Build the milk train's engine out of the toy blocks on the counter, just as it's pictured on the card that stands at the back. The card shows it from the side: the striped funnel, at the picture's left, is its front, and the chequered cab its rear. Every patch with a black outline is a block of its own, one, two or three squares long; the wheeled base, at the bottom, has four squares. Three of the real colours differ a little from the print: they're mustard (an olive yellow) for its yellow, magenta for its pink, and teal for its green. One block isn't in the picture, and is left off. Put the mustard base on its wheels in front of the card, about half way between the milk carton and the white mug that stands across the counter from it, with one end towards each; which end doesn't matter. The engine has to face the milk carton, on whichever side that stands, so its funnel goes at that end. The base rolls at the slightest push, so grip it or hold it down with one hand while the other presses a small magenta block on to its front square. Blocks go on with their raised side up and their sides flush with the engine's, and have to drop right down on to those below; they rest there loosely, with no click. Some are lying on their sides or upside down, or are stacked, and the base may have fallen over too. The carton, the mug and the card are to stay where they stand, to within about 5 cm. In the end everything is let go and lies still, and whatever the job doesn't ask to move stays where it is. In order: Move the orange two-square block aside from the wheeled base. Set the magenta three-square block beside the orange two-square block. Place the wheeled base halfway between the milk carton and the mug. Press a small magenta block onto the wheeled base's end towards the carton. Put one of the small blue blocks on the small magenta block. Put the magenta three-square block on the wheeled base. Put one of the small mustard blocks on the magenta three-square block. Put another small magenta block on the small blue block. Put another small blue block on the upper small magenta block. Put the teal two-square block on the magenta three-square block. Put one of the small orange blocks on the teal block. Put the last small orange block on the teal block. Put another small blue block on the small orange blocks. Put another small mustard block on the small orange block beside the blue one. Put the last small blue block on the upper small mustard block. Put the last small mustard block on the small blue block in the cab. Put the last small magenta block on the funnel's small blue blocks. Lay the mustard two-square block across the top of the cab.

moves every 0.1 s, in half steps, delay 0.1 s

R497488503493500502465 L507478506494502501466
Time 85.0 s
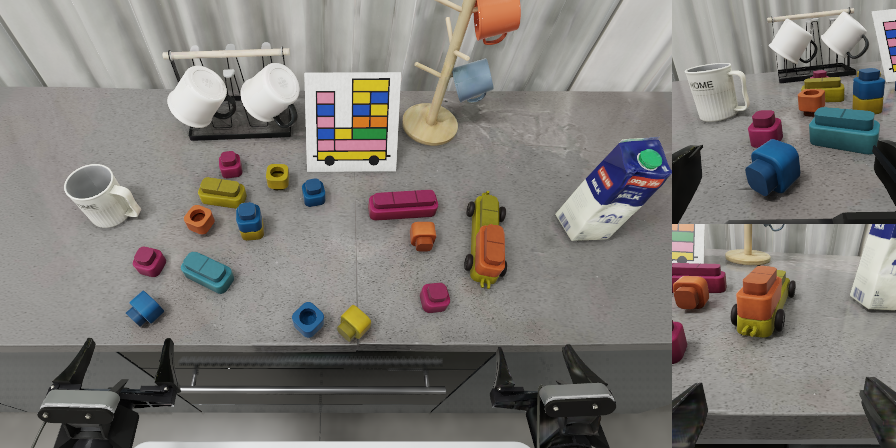C557 R578661299503521598600493499099 L427654299498506600600507502098

R496478507486498505465 L512456511487506503466
R494462515482498508480 L521430522481510504480
R495448521482500508500 L529404532483514502500
R496448524482500508500 L532400537483514502500
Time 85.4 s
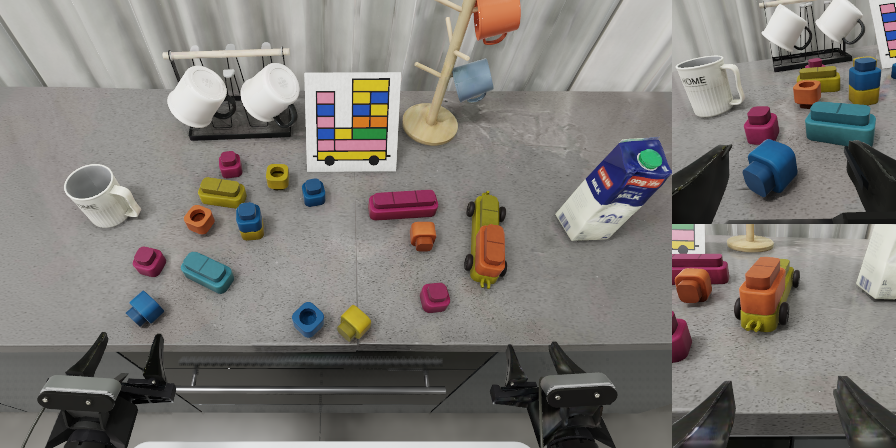C557 R576659301501531595600497500065 L429649301501518598599510497065

R495452528482502506500 L535406542485516503500
R496454532480502505500 L540412547485518503500
R495454536480502505500 L543414552485518501500
R498464526487502503500 L534432539490514500500
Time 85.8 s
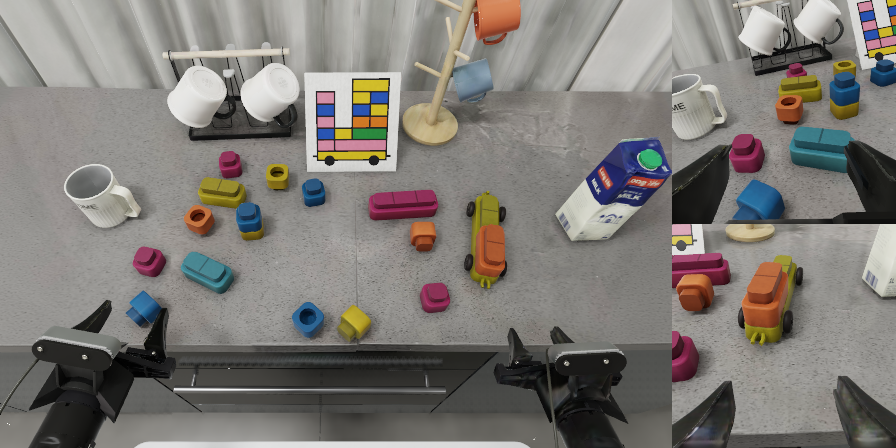C557 R576653305500543590600501500065 L435638308509529595598513487065

R497468530489502503500 L537434542492516500500
R498468534487504503500 L542434549490520500500
R496464542485506503500 L550426557490522500500
R498468533490504500500 L539436544496518499500
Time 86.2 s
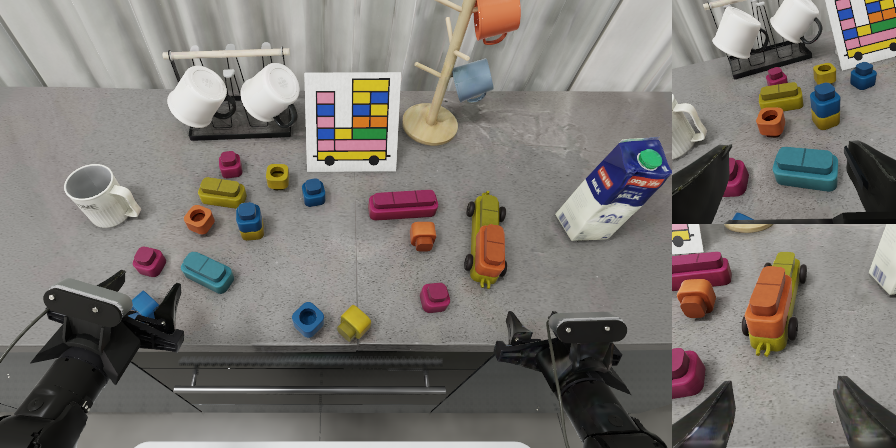C557 R574650310499551586600504498065 L440631315517537591596514477065

R500470533490506500500 L542440545495518495500
R501472537488506497500 L549442551495520497500
R499470545486506499500 L558436559493524496500
R502474533492506498500 L545444544497518495500
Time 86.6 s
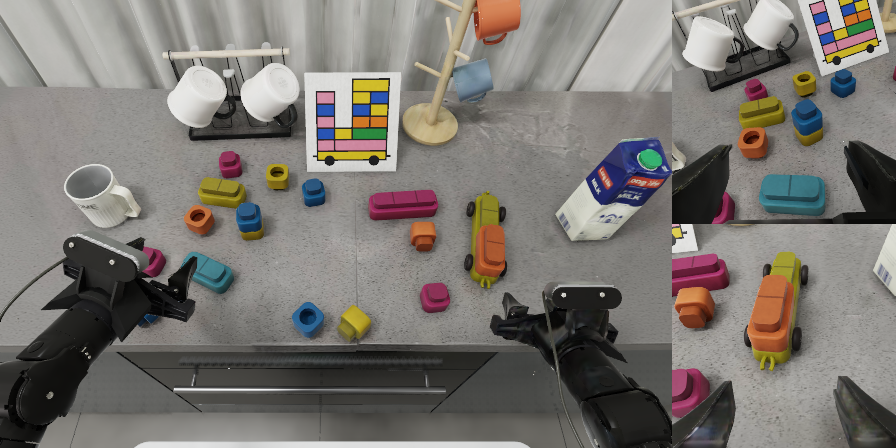C557 R573647316501558582600506495065 L446626323525543587593513467065

R502478533492506498500 L552448541497520495500
R501480537490506498500 L561446546498524493500
R500476543488506497500 L571440554498528493500
R503476532495504497500 L557448537499522494500
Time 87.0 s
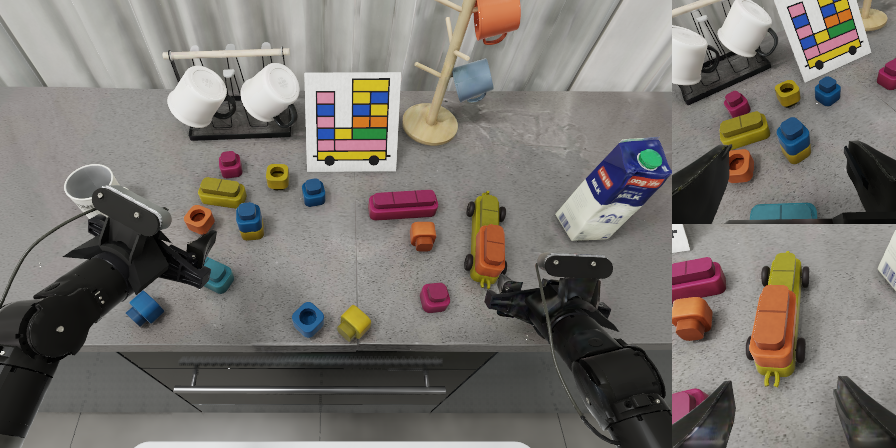C557 R572646323502564577599507491064 L453624333533549581589512456065

R504480528495506495500 L562450534500524492500
R503482530495506495500 L569450537500526492500
R502480535493508494500 L579446546500530492500
R504480526497506495500 L563448528500524490500
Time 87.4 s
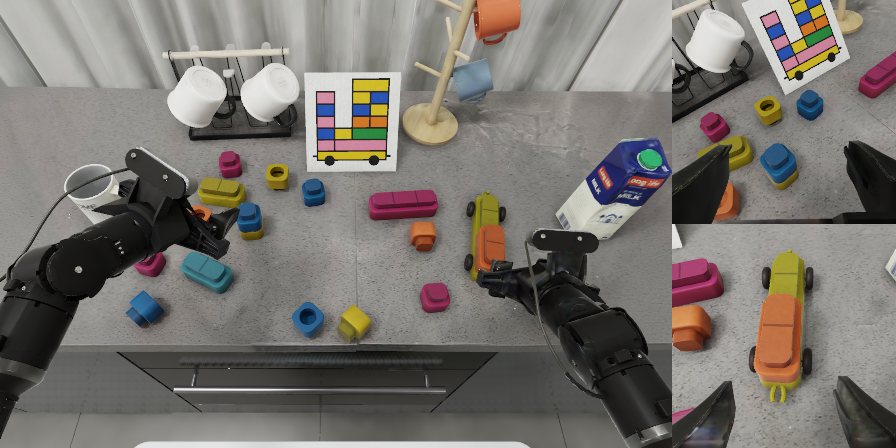C557 R571647329504569573599506489064 L461622342541552575583511446065

R507480522498506493500 L564450526503526488500
R506482524498506493500 L573448528503530488500
R506482528496506493500 L586446535503534488500
R508480518498504493500 L568448517503526488500
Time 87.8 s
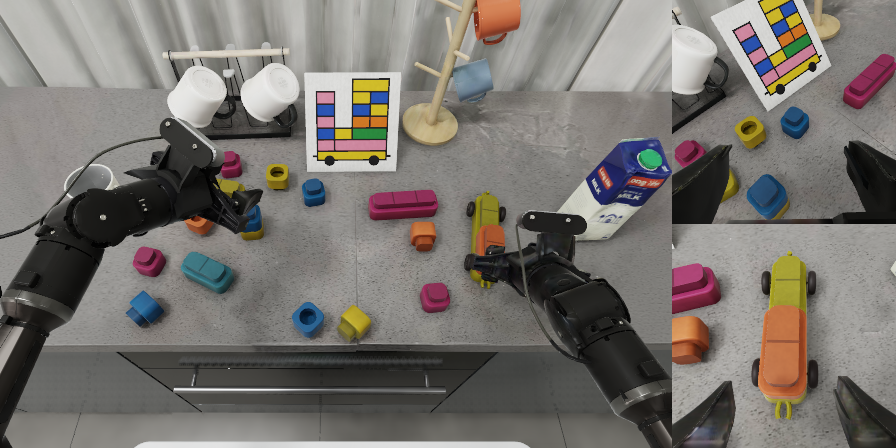C557 R570648334506572569599505486064 L469623350550554568576509436065

R509480514499504494500 L571448511505528487500
R509482514499504494500 L579448515506532485500
R508484518499506494500 L592446520506538485500
R511486515499506494500 L596450519506540483500
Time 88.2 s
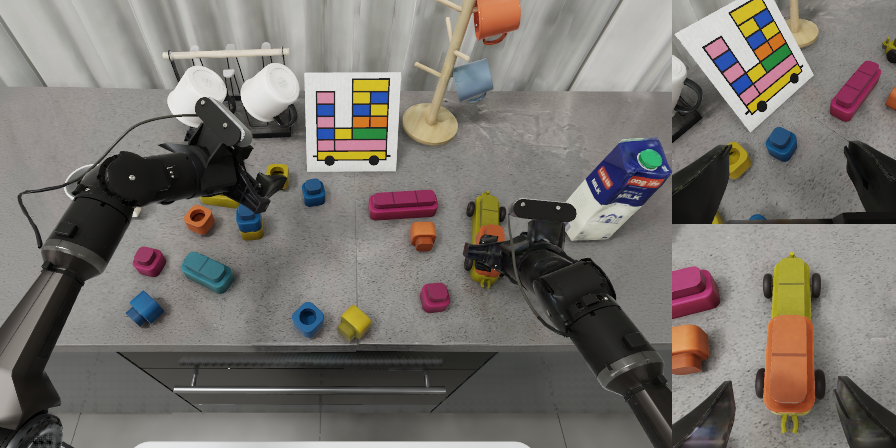C557 R569649337507574567599504484064 L478625359558555560568507427065

R512486511502504492500 L600450514508542483500
R513486507504502493500 L597446507509542482500
R513484505504502493500 L598446501511544480500
R511482507505502495500 L600446496512546478500
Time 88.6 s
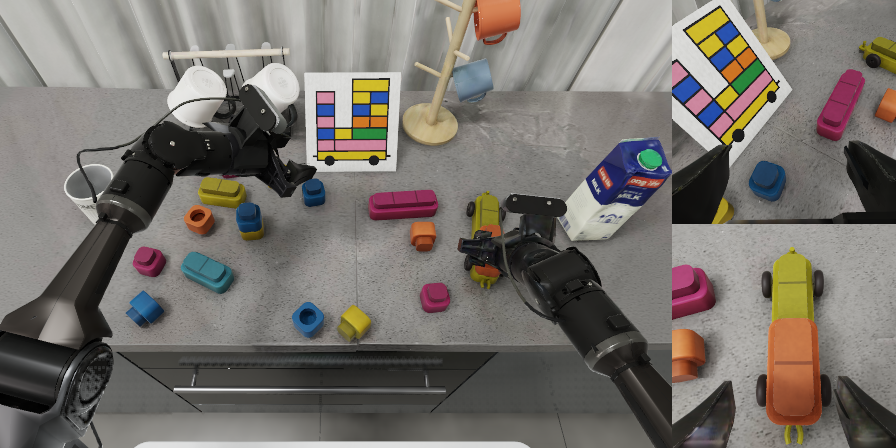C557 R568652340509576565598503483064 L489631368569554548554505416065

R511480507505502495500 L594440488512544478500
R511480507506502493500 L592444479514544477500
R511478505506502493500 L591446475514546477500
R511476505506502493500 L588442470514544475500
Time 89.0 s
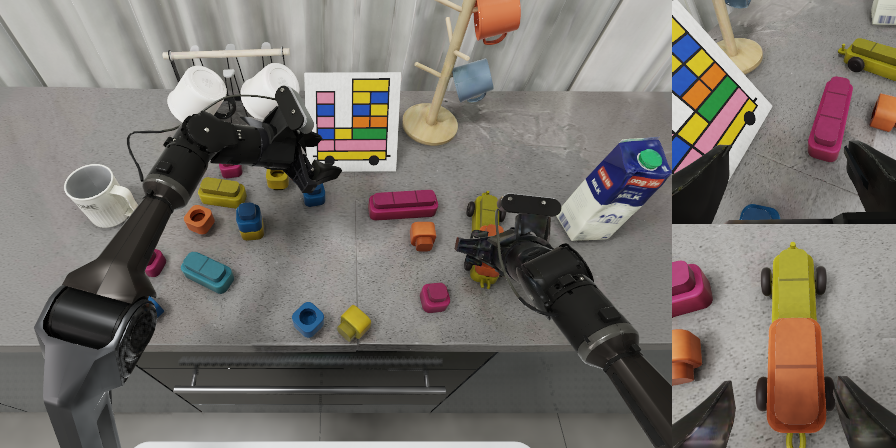C557 R568654341510577564598503482064 L501639374578552536539505408065

R511476505505502495500 L585448465514544477500
R511476505505500495500 L579450462512542476500
R512476503506500493500 L576450459512542474500
R512474501506500493500 L563432454512536476500
